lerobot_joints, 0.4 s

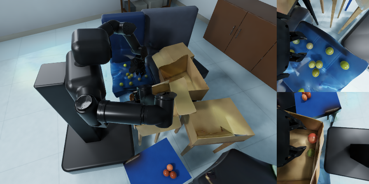R joints 85 -156 -45 -122 11 10 58, 278 -97 170, -1 -14 -99, 3 99 -14, 62. L joints 85 143 15 -77 -4 -19 -18, 399 386 66, 0 0 -100, -53 85 0, 52. Camera 110 -566 1126, 17 57 -80, 96 -28 0
{"right_j1.pos": 84.7, "right_j2.pos": -155.6, "right_j3.pos": -45.5, "right_j4.pos": -121.7, "right_j5.pos": 10.5, "right_j6.pos": 10.3, "right_j7.pos": 58.0, "right_grip.pos": 59, "left_j1.pos": 85.2, "left_j2.pos": 143.2, "left_j3.pos": 14.7, "left_j4.pos": -76.8, "left_j5.pos": -3.8, "left_j6.pos": -18.7, "left_j7.pos": -18.0, "left_grip.pos": 50}

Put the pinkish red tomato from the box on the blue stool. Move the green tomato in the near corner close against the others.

{"right_j1.pos": 87.3, "right_j2.pos": -156.6, "right_j3.pos": -43.8, "right_j4.pos": -121.4, "right_j5.pos": 12.4, "right_j6.pos": 12.7, "right_j7.pos": 56.7, "right_grip.pos": 60, "left_j1.pos": 88.8, "left_j2.pos": 144.1, "left_j3.pos": 15.8, "left_j4.pos": -73.6, "left_j5.pos": -3.7, "left_j6.pos": -18.7, "left_j7.pos": -17.1, "left_grip.pos": 51}
